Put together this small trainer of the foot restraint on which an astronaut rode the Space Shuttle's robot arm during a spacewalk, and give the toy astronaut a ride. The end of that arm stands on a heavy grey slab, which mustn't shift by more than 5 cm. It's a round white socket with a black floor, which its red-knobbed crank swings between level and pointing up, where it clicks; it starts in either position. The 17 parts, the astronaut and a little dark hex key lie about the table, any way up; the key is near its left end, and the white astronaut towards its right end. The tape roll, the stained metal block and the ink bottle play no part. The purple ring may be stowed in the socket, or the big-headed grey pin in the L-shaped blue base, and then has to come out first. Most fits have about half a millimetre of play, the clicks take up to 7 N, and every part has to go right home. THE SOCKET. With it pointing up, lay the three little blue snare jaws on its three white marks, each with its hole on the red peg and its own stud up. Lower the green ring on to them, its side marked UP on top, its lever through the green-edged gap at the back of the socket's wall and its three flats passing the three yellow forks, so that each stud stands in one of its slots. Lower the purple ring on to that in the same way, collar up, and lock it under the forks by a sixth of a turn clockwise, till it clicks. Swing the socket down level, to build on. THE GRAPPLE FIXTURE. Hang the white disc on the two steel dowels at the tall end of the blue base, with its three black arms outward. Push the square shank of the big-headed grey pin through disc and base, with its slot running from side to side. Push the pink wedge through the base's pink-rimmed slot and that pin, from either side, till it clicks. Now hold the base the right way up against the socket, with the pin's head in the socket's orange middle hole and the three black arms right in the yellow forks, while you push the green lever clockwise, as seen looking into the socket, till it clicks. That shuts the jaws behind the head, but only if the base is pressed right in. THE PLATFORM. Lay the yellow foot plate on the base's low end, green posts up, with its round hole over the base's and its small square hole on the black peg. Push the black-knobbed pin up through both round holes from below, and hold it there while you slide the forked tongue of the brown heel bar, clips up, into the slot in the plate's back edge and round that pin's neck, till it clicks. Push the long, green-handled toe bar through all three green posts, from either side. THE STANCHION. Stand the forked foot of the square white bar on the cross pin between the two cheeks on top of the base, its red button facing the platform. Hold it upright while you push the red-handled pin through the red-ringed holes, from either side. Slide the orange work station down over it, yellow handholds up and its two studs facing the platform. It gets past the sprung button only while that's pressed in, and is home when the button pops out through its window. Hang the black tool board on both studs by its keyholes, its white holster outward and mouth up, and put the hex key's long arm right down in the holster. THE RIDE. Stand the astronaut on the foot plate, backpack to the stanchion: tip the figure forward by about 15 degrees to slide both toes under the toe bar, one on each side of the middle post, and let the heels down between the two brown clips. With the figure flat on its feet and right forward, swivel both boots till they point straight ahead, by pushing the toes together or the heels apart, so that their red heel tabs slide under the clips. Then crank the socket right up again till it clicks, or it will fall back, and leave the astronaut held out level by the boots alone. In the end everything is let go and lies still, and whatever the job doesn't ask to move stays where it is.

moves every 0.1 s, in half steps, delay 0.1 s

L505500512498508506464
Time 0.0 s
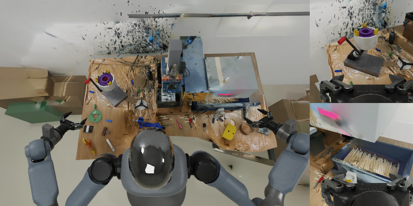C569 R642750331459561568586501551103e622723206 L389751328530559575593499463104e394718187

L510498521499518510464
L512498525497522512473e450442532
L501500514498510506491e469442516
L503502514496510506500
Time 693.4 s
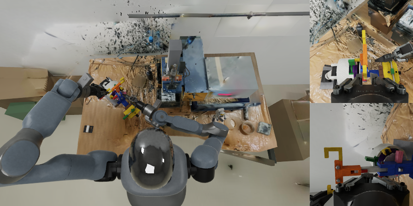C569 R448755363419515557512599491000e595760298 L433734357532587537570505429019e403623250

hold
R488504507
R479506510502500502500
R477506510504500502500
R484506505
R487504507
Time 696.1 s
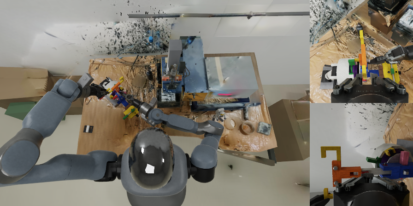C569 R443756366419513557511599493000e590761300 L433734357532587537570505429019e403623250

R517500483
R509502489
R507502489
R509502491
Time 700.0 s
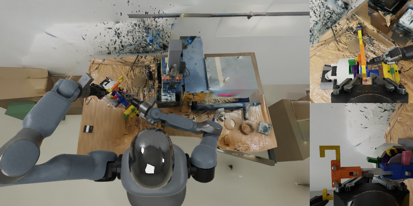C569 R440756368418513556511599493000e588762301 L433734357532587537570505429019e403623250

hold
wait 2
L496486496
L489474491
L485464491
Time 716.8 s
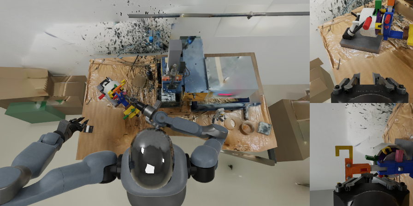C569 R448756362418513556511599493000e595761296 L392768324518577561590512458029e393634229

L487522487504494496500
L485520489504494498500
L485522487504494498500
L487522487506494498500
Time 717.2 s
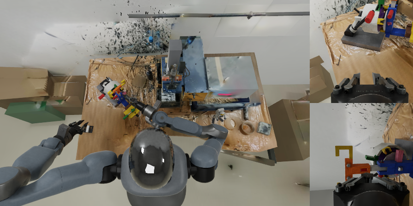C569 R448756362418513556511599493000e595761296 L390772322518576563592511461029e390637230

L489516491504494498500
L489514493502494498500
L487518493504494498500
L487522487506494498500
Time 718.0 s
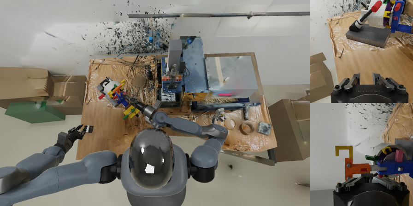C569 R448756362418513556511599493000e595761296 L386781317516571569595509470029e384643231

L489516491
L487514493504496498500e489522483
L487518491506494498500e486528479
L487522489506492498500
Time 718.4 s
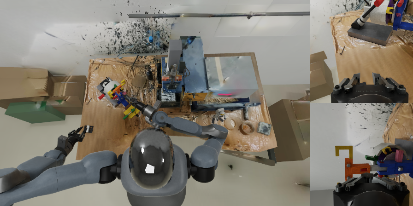C569 R448756362418513556511599493000e595761296 L384785314515569571596507472029e381647230

L485522487504492498500
L485522487504494498500
L485522487504494498500e486530479
L485524487504494496500e488534471
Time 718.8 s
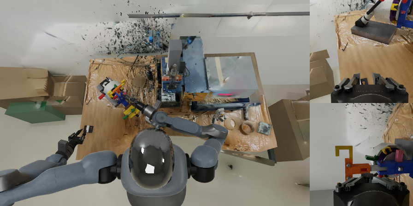C569 R448756362418513556511599493000e595761296 L382789312513567573597506477029e378652229

L490514495504494498500
L490514495504494498500
L489518491504494498500
L485524487504494498500e490534479
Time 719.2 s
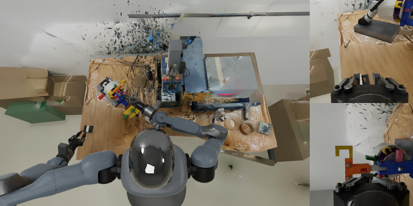C569 R448756362418513556511599493000e595761296 L381793310512565575598504481029e376658226

L485524487504494498500e492536469
L485522491506494498500
L487520493506494498500
L487520491504494498500e494530480
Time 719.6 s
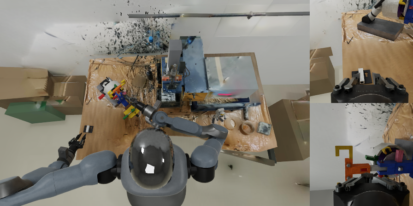C569 R448756362418513556511599493000e595761296 L378798307510562578599502485029e374664223

L487518491502494498500e500528470
L490508497
L494508500502498500500
L494512504e500526478
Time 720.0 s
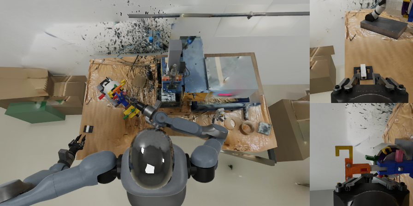C569 R448756362418513556511599493000e595761296 L377801306509561579599501488029e373668220

L494514504502498498500e502530470
L492510507504496498500
L492512503
L494510502502496500500e502522480
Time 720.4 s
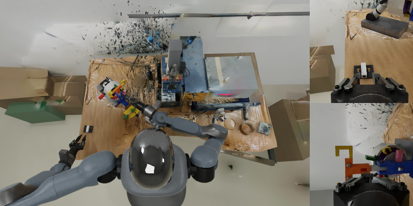C569 R448756362418513556511599493000e595761296 L376804306509560579599500489029e373673217

L492508503e508524469
L494506504
L494508504502498500500
L496508502e504522480
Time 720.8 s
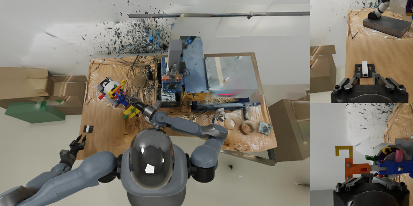C569 R448756362418513556511599493000e595761296 L376806306508560580600500491029e373676214

L494508502e508524471
L492506505504498500500
L494506504
L496508502502498498500e505520482
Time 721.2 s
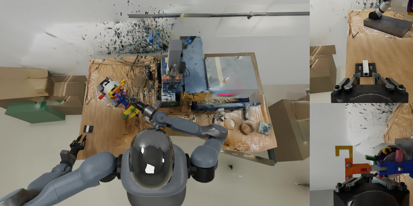C569 R448756362418513556511599493000e595761296 L375808307508559581600499491029e374680210

L494508502e510522475
L494506502
L496506504
L498504502
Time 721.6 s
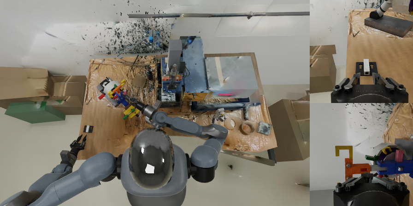C569 R448756362418513556511599493000e595761296 L375809307508558581600498492029e375683208

Le507508485
Le507508485
L496498500
hold
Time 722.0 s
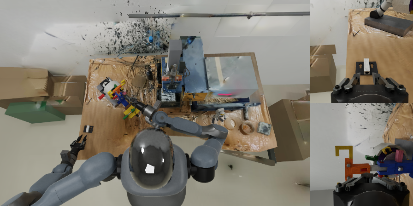C569 R448756362418513556511599493000e595761296 L375810307508558581600498492029e375684207

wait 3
L501504508500498500500
L503508514
L507512517
L507512515502500498500e501524492
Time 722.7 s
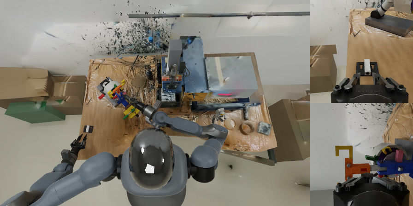C569 R448756362418513556511599493000e595761296 L375811309507558581600499493029e374686208

L505510512e505524486
L501506510
L501506512
L501508512
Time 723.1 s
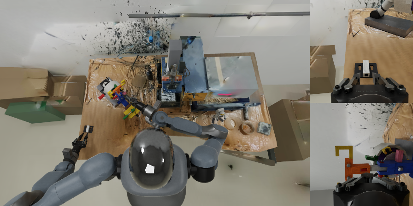C569 R448756362418513556511599493000e595761296 L376813311507557582600498493029e374689207

L501508510
L501508508e503514492
L500506506e505516490
L501504508
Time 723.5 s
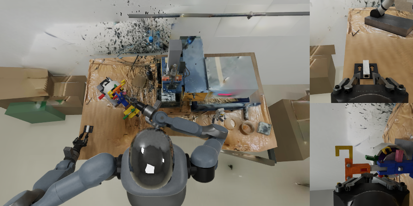C569 R448756362418513556511599493000e595761296 L376814313507557582600498493029e374691208

L503506508
L500506506
L500504506
L501506508
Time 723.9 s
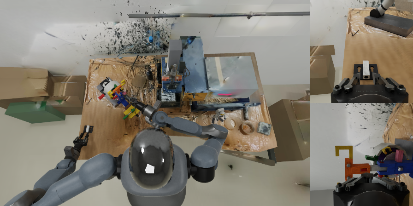C569 R448756362418513556511599493000e595761296 L376815314507557582600498493029e373693208

L501506508
L500506506e502512496
L498504506e504512494
L501504508
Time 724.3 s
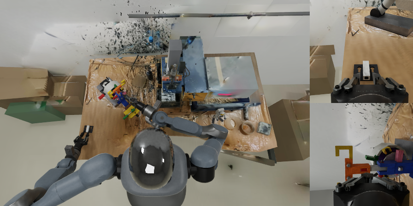C569 R448756362418513556511599493000e595761296 L376816316507557582600498493029e373694209

L500502504
hold
hold
hold
L500502500500498500470
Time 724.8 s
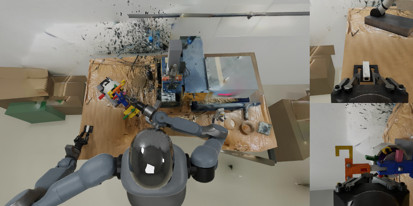C569 R448756362418513556511599493000e595761296 L376816316507557582600498493029e373695209

L500500500500498500470
L502500500500500498480
L502500500500500500485
L498500500500500500485
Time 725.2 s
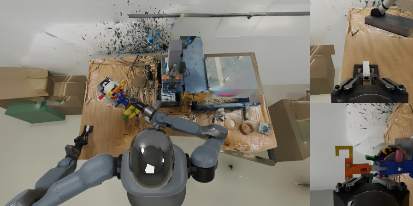C569 R448756362418513556511599493000e595761295 L376816316507557582600498493016e373695208

L500500500500500500485
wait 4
R506502494 L504488502498502500490
R513506487 L506478504496504502490
R519510485 L510470503496504502490
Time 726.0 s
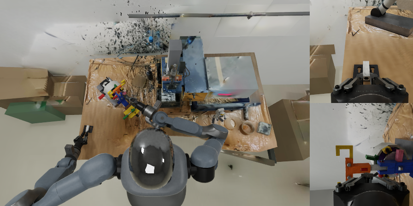C569 R448755361418513556511599494000e596761295 L376815316507558581600498493016e374694208

R519512485 L510470503496504500490
R517510483 L510470503496504500490
R517510483 L508470505496504502490
R517510483 L510470503494504502490
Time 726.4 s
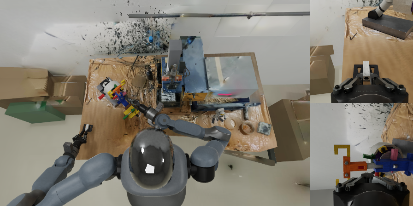C569 R451757358418513556511599494000e599761292 L377809317508561579600499490016e376690205

R513508489 L508478503
R511512487 L512480503496506500490
R513516485 L514480503492508503490
R517524481 L515474507492508505490
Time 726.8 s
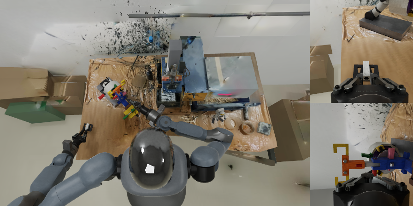C569 R454759355418512556511599494000e602760289 L379805318510564576599500487016e377686203

R517522481 L517472509492510505490
R515522481 L517474507490510503490
R513520481e512504473 L515476507492508503490
R515522481e512504471 L515476507492506505490
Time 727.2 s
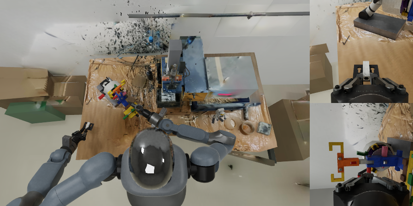C569 R457763351418513556511599494000e606760285 L382799319513570570598503480016e379682202

R515520483 L516476505490508505490
R515520483 L519474509492510503490
R515522481 L515476507492508503490
R514524479 L515476507490508505490
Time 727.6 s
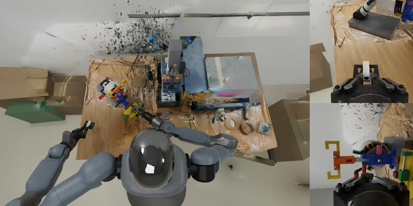C569 R459766348418512556511599494000e608760281 L384796320514574566597504475016e379680202

R515522481 L515476507490508505490
R507514489 L517476507492508503490
R504506498 L517476507490508503490
L519474507490510505490e495486512
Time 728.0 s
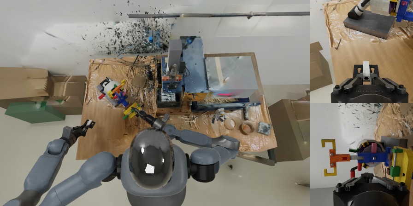C569 R461769345418513556511599493000e610759278 L386791321515579559595505470016e379679203

L521474510490510505490e495486514
L519478507490510503490
L515482507494508502490
L510482505494506504490
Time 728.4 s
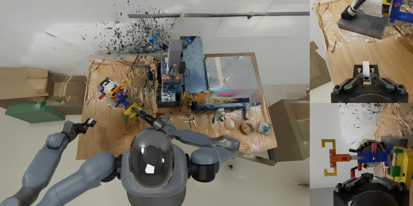C569 R461769345418513556511599493000e610759278 L389786323516584552593506463016e378676205

L516480505492510505490
L521476508492512505490e492476525
L519476509492512505490e492470531
L518478505490512505490
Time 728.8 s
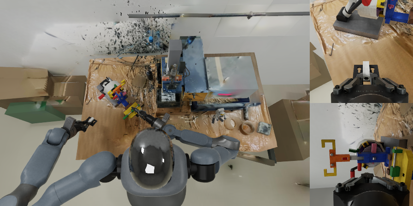C569 R461769345418513556511599493000e610759278 L392782324516587547590507457016e377675208

L512484503494506504490
L513484507494508504490
L516482505492510505490e494468531
L517476511492512505490e497458536
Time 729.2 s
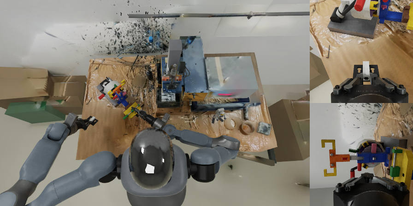C569 R461769345418513556511599493000e610759278 L395778326516590541586507450016e376672212

L514480505492512507490
L517478507492512507490
L512486503494506504490e502472524
L514486505496508502490e504460528
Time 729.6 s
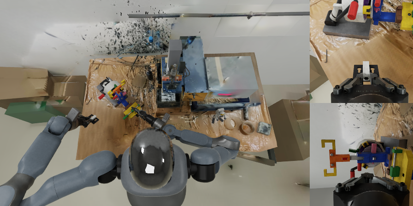C569 R461769345418513556511599493000e610759278 L398774327515592536582508444016e375668217

L512484503494512506490
L517478509496514506490
L519478509496514506490e504470528
L516482505496514506490e508456531
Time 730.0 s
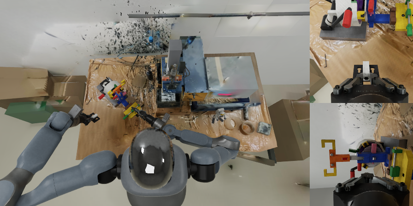C569 R461769345418513556511599493000e610759278 L401770328514593533577510437016e375663222

L516484503496514506490
L518482505496516506490
L521480508496516506490e510464531
L521480508496516506490e519450535
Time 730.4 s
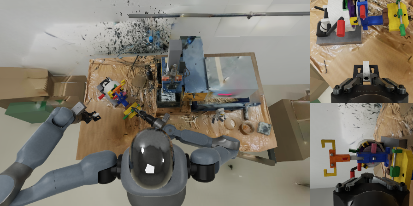C569 R461769345418513556511599493000e610759278 L404766329513595529570512429016e376658227

L510488503498512506490
L512488505498512506490
L516484505496514506490e522456528
L521480508498516506490e533442536
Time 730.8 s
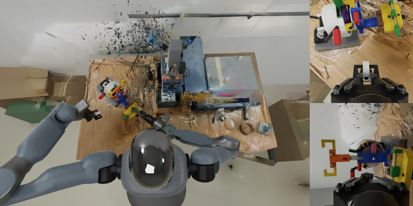C569 R461769345418513556511599493000e610759278 L408762331512596526560514422016e379650232

L515482507497516508490
L512488505498510504490
L511486507500512504490e534454523
L515482507498516506490e544442529
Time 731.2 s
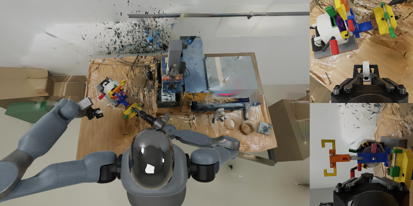C569 R461769345418513556511599493000e610759278 L411760332511596525553515417016e382643237

L515482507499518510490
L519482507499518508490
L521482508498518506490e532466520
L519482509500518506490e536464521
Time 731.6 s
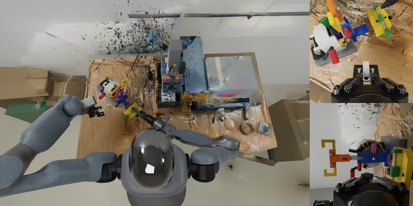C569 R461769345418513556511599493000e610759278 L415755334509597523539518410016e389635242

L515480509501516508490
L517482507499516508490
L521482508499518508490
L521482510499518508490
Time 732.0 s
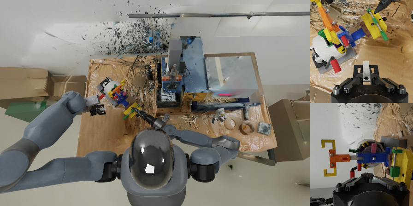C569 R461769345418513556511599493000e610759278 L418752336506597522529519406016e394630245

L519482513501518508490
L517484511501516508490
L517484509499516508490e523482514
L519484511499518510490
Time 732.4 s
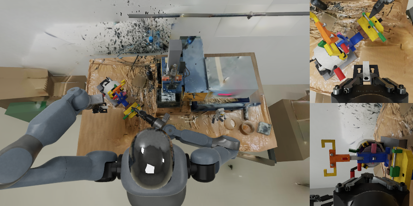C569 R461769345418513556511599493000e610759278 L422748338503598521514520403016e397627248

L519484513501518510490
L519486509501516508490
L519486509499516508490
L519484511499518510490
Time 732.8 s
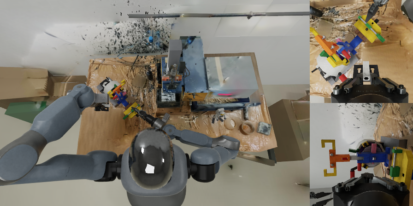C569 R461769345418513556511599493000e610759278 L426745340500598521501521402016e402624251

L521484514501520510490
L517488511501516508490
L517490511499514510490
L521488512499516512490
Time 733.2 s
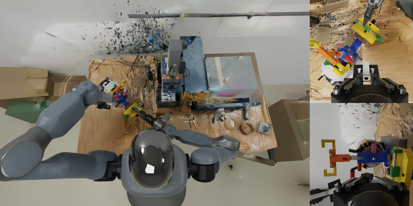C569 R461769345418513556511599493000e610759278 L430743342496598521489521403016e405622253

L523488514501518514490
L517492511501514510490
L519494511499514510490
L521494512499516512490
